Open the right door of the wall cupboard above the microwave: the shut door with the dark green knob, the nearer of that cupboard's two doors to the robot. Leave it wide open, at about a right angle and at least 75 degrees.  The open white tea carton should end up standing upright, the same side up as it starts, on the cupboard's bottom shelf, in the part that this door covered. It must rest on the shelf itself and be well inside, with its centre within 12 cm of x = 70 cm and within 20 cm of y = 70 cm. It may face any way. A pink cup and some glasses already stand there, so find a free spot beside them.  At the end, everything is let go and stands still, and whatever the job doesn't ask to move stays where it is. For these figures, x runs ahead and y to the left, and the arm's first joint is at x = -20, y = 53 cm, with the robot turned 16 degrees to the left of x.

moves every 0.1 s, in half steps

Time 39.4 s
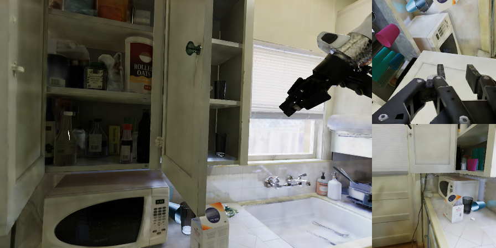C501 R574493387441570540491544410035e674506275

R549614594474466533500
R547610596476468535495
R545608600476468535500
R543608602476468535495
R544604608474470533500
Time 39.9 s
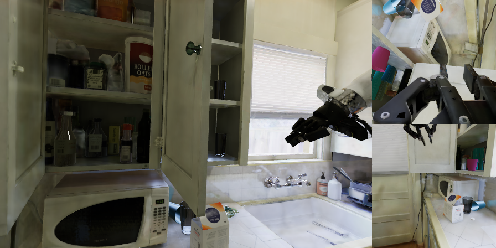C501 R590518407425564518496522403028e683511290

R533606613474470531500
R525608618474468529500
R498616623479468528500
R478624624481470526500
R446628621485470522500
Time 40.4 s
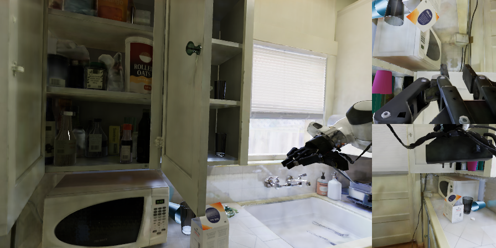C501 R598543428415552497506503400027e688519315

R424628614490472521500
R395624603494472519500
R376620594498474518500
R361618587502476518500
R351620583504478519500
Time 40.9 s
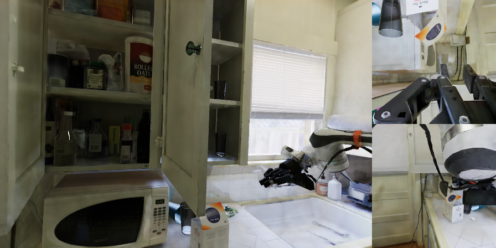C501 R583567445413545482518495402027e681528343

R349624585506482517500
R347630587508482517500
R356622580508484515500
R366612575508486515500
R388590562509490513500
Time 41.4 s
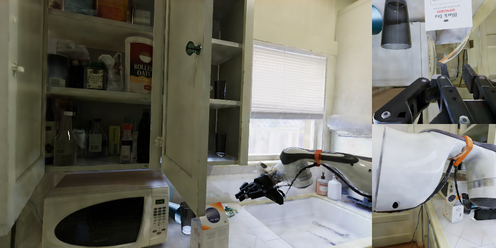C501 R561587457412540474526495404027e669543364

R407572552509490511500
R434548535509492509500
R453532521509492507500
R465522506509492505500
R470518499510492503500
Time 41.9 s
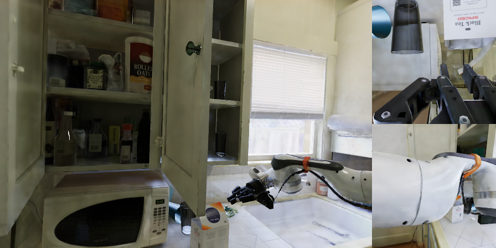C501 R556593463411537474526496404027e662550371

R468518494510492503500
R465518492510490503500
R467518492508492503500
R474514497504494500500
R488508501
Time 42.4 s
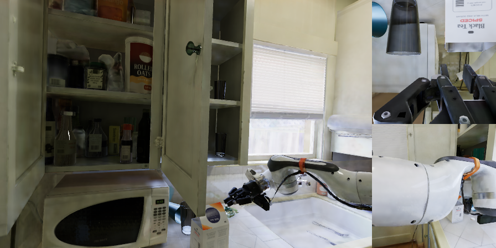C501 R551595461412537472530499405027e660551372

R500502504
R505498505
R508496501
R504498498
R502498496
